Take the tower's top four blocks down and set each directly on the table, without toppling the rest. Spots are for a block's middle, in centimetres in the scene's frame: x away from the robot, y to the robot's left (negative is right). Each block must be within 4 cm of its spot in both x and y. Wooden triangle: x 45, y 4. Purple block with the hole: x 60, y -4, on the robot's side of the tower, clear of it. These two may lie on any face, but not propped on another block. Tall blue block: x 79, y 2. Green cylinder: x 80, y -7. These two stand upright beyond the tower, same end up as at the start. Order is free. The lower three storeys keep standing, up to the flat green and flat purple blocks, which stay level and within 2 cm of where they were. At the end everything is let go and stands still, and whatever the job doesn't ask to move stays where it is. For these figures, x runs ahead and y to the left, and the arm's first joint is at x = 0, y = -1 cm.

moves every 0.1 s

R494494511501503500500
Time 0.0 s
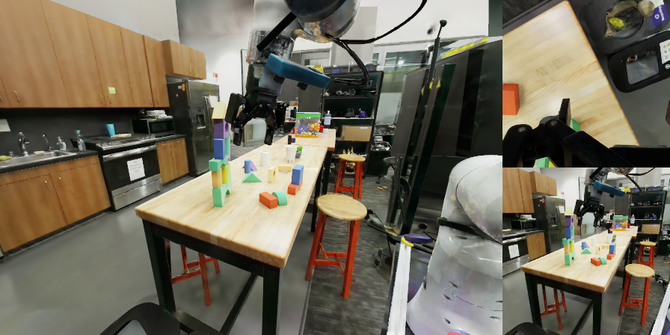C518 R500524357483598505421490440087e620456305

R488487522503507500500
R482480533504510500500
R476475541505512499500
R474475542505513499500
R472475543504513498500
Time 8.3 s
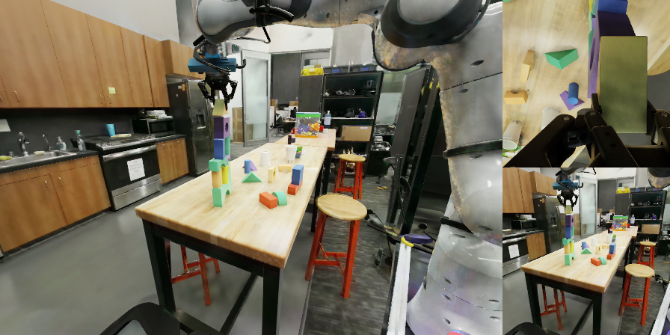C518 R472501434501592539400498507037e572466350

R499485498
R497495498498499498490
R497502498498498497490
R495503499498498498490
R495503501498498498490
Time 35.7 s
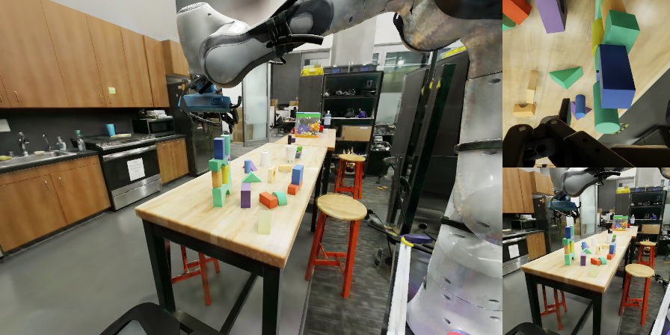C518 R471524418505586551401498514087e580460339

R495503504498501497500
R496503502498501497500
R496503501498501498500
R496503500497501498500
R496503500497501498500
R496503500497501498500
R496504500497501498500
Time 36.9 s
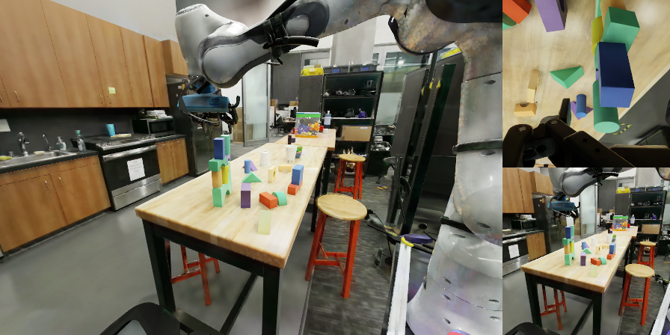C518 R471524419506586551401499515087e578461341

R497502499
R497502499
R497502499
R497502499
R497502500
R497502500
R498502500
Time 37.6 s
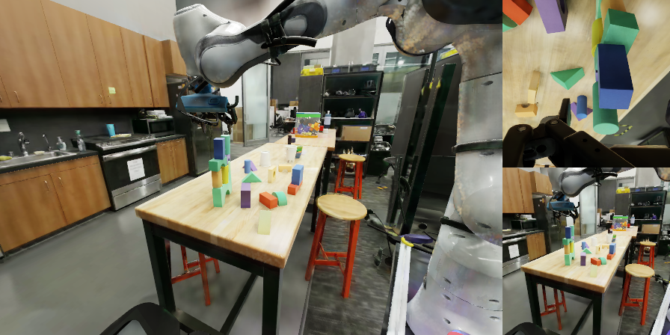C518 R471524418507586550401499515087e578461341

hold
hold
hold
hold
R499509506499498500500
R500519512499497500500
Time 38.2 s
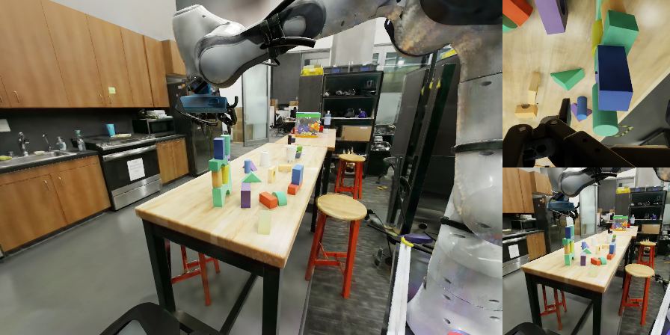C518 R470525419508586550401500515087e577462342

R501527517499497500500
R501530520
R501525517
R501517512
R501510507
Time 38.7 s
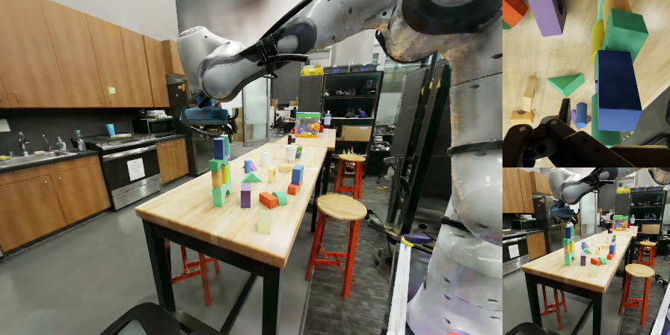C518 R470533424508587548401501515087e575463345

R502505504501498501460
R502503503501498501460
R502502502501498501460
R502502502501498501460
R502502502501498501460
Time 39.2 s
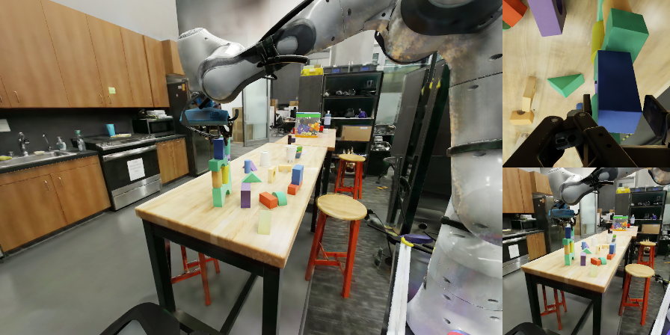C518 R470534424508587548401502515047e575464346

R502502502501498501460
R502502502501498501460
R502502502501498501466
R503502501501498501466
R504502500500499501466
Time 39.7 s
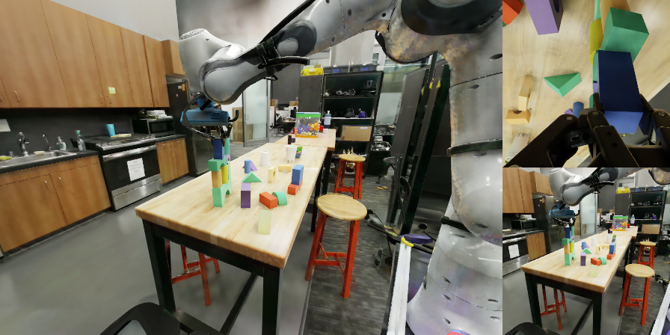C518 R470534424507587549401500513033e575463345

R505502500
R505502500
R504501499
R504501499
R504487499
R504473499
R504474499
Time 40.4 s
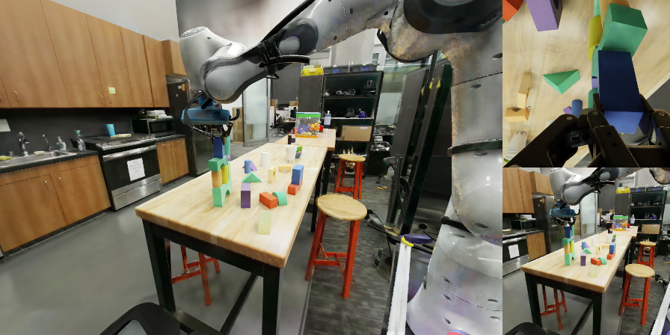C518 R470532425506586550401500512033e576463345

R504479498
R505488496
R504495496
R503497497
R502498497
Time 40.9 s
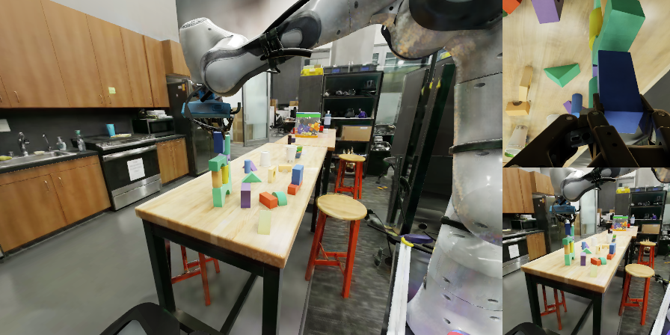C518 R470528425505586551401499512033e577462344

R502498497
R502498497
R502498497
R501498498
R501498499
hold
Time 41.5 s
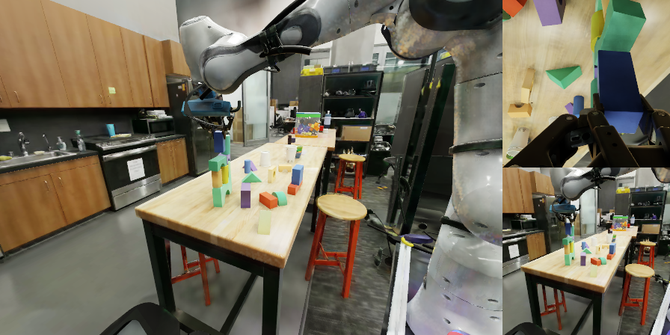C518 R471527424506587549401500512033e576462344

hold
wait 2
R486499503
R473498507
R459502511
R450510516
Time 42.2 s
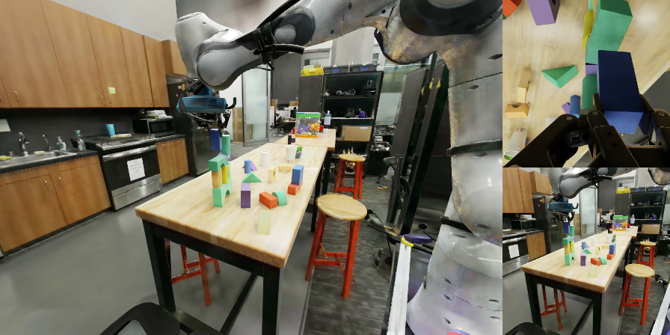C518 R466526425506587548401499513033e573465346

R446515520501501499490
R449525525
R453533527
R458537528
R465541527502502500490
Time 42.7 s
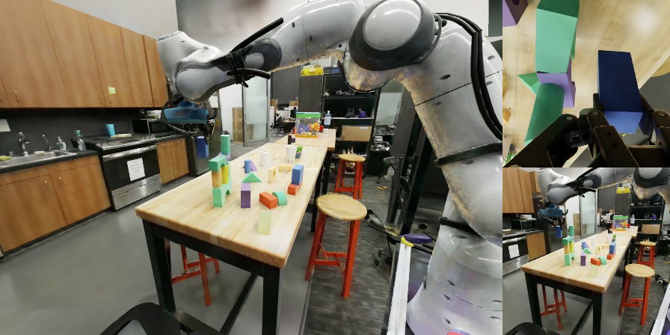C518 R452535431507588547401501513033e560477354

R471543526503502500490
R474543524503502500490
R477544522504502501490
R478546520504501502490
R479547520504501502490
